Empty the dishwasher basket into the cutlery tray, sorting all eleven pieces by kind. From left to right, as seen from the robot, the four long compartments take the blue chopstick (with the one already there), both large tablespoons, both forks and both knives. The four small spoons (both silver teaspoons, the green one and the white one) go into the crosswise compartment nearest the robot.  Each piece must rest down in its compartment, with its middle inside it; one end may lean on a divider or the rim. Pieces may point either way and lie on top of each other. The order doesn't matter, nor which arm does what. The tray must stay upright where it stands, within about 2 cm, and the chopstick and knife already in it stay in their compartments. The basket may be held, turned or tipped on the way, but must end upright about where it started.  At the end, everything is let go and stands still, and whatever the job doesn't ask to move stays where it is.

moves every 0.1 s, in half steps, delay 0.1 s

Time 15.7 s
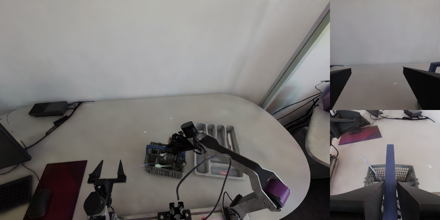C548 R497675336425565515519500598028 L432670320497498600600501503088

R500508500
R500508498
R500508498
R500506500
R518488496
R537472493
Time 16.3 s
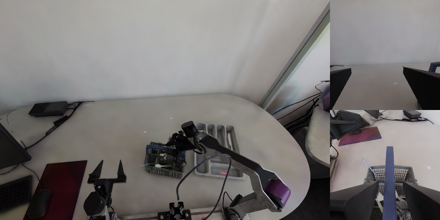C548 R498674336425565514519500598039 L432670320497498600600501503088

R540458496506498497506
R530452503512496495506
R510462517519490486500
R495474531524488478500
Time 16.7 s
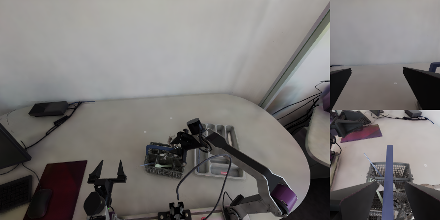C548 R503669336427567515516495599044 L432670320497498600600501503088

R487484537526486474500
R485492531522484474500
R486496527520482472500
R488500525520482472500
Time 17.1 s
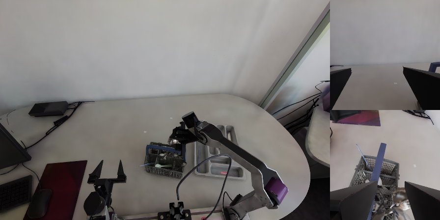C548 R503666342438576521504476597045 L432670320497498600600501503088

R488506521517482470500
R490510519515480469500
R489512517513478469500
R491512517513480471500
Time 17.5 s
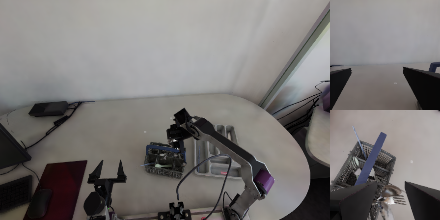C548 R502667347454586524482465592045 L432670320497498600600501503088

R493510517513480471500
R495508514513478469500
R495504516513476471500
R495504514511476471500
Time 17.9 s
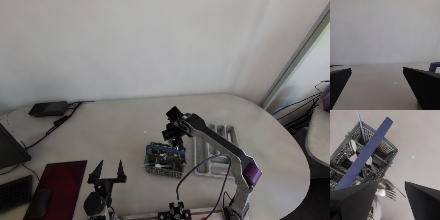C548 R502669350467591526464462585045 L432670320497498600600501503088

R497502514511478471500
R497502512511478469500
R497500512511476471500
R497500512509474471500
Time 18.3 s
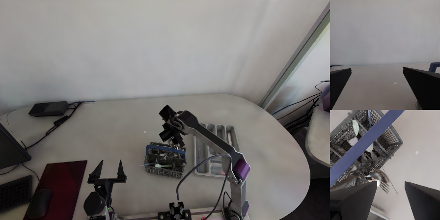C548 R503669353484594531441466573045 L432670320497498600600501503088

R499500510509476471500
R499500510509476471500
R499498508509474469500
R501496508507476469500
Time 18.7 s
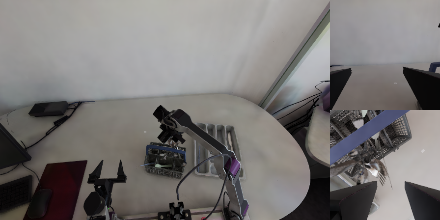C548 R504669355496594535425474561045 L432670320497498600600501503088

R501496508507476471500
R501496508507474471500
R498498504504484482500
R496500500501494494500
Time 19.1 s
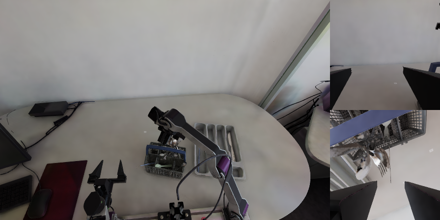C548 R505668357508591540413487547045 L432670320497498600600501503088

hold
hold
hold
R503514506500500500493
R505528512500502500493
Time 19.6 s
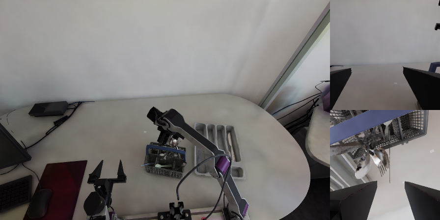C548 R504668357508591540412488546043 L432670320497498600600501503088

R507530511
R509524511
R505518510
R503516510
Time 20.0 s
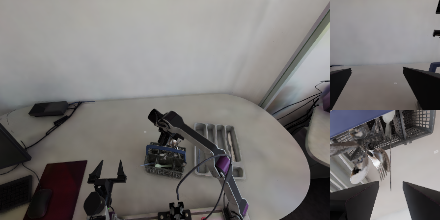C548 R505673359509591540412489547038 L432670320497498600600501503088

R503514508
R503512508
R503512508
R503512508
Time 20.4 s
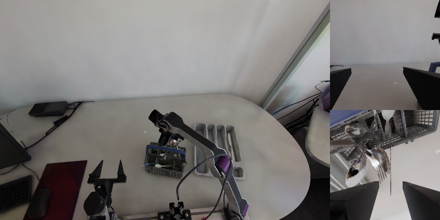C548 R505677360509591540412489547038 L432670320497498600600501503088

R503508506
R502504504500500500462
R500500502500500500462
R500500502500500502476
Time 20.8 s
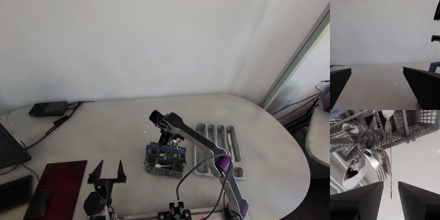C548 R506678361510591540412489547015 L432670320497498600600501503088

hold
hold
hold
hold
